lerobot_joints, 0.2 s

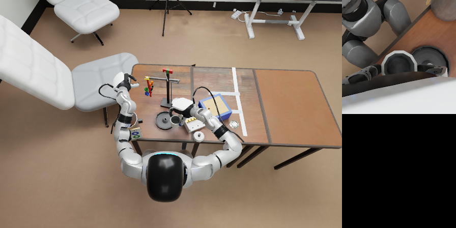R joints -38 -60 48 -11 -5 -3 34, 313 -34 132, -31 32 -89, 72 69 0, 59, tips -20 98 174, -21 171 178, -20 111 95, -39 113 88, -57 125 83. L joints -44 32 -14 12 30 62 -33, 495 195 227, 47 -61 -64, 82 58 5, 19, tips 5 119 168, 5 150 170, 13 112 98, 34 115 95, 53 125 92. Camera -173 -20 1067, 49 1 -87, 4 -100 0
{"right_j1.pos": -38.1, "right_j2.pos": -60.4, "right_j3.pos": 47.6, "right_j4.pos": -11.3, "right_j5.pos": -4.8, "right_j6.pos": -3.3, "right_j7.pos": 33.8, "right_grip.pos": 56, "right_thumb_x.pos": -20.3, "right_thumb_y.pos": 97.9, "right_thumb_z.pos": 173.7, "right_index_x.pos": -20.6, "right_index_y.pos": 170.5, "right_index_z.pos": 177.6, "right_middle_x.pos": -19.9, "right_middle_y.pos": 111.3, "right_middle_z.pos": 94.5, "right_ring_x.pos": -39.5, "right_ring_y.pos": 113.5, "right_ring_z.pos": 88.4, "right_little_x.pos": -57.4, "right_little_y.pos": 124.9, "right_little_z.pos": 83.5, "left_j1.pos": -44.2, "left_j2.pos": 32.1, "left_j3.pos": -14.3, "left_j4.pos": 11.9, "left_j5.pos": 29.6, "left_j6.pos": 61.9, "left_j7.pos": -32.5, "left_grip.pos": 18, "left_thumb_x.pos": 5.2, "left_thumb_y.pos": 119.4, "left_thumb_z.pos": 167.8, "left_index_x.pos": 4.9, "left_index_y.pos": 150.2, "left_index_z.pos": 170.4, "left_middle_x.pos": 13.4, "left_middle_y.pos": 112.2, "left_middle_z.pos": 97.6, "left_ring_x.pos": 33.7, "left_ring_y.pos": 114.5, "left_ring_z.pos": 94.8, "left_little_x.pos": 53.0, "left_little_y.pos": 124.6, "left_little_z.pos": 92.0}

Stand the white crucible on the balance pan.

{"right_j1.pos": -37.5, "right_j2.pos": -58.6, "right_j3.pos": 44.9, "right_j4.pos": -13.5, "right_j5.pos": -8.5, "right_j6.pos": 10.9, "right_j7.pos": 34.3, "right_grip.pos": 44, "right_thumb_x.pos": -20.3, "right_thumb_y.pos": 97.4, "right_thumb_z.pos": 173.8, "right_index_x.pos": -20.6, "right_index_y.pos": 170.5, "right_index_z.pos": 177.6, "right_middle_x.pos": -19.8, "right_middle_y.pos": 111.3, "right_middle_z.pos": 94.5, "right_ring_x.pos": -39.5, "right_ring_y.pos": 113.5, "right_ring_z.pos": 88.4, "right_little_x.pos": -57.4, "right_little_y.pos": 125.0, "right_little_z.pos": 83.3, "left_j1.pos": -44.2, "left_j2.pos": 32.1, "left_j3.pos": -14.3, "left_j4.pos": 11.9, "left_j5.pos": 29.6, "left_j6.pos": 61.9, "left_j7.pos": -32.5, "left_grip.pos": 25, "left_thumb_x.pos": 5.2, "left_thumb_y.pos": 119.7, "left_thumb_z.pos": 167.7, "left_index_x.pos": 4.9, "left_index_y.pos": 149.9, "left_index_z.pos": 170.3, "left_middle_x.pos": 13.4, "left_middle_y.pos": 112.3, "left_middle_z.pos": 97.6, "left_ring_x.pos": 33.7, "left_ring_y.pos": 114.6, "left_ring_z.pos": 94.7, "left_little_x.pos": 53.0, "left_little_y.pos": 124.6, "left_little_z.pos": 92.0}
